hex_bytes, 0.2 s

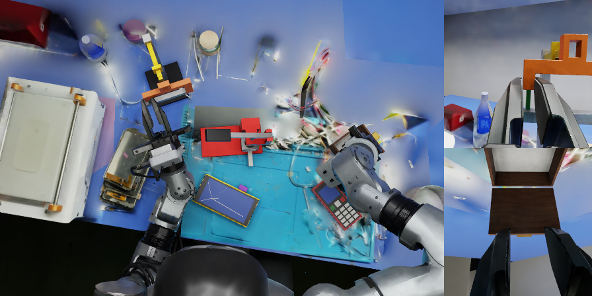R 296 767 116, 46 82 34, -58 -1 81, 27. L -127 675 175, -29 -44 85, 95 -1 32, 10. Camera 873, 1 99 14, 100 -1 0

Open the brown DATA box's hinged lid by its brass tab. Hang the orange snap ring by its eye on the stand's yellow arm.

800800800800800800A927FF7FB805800800800FFF
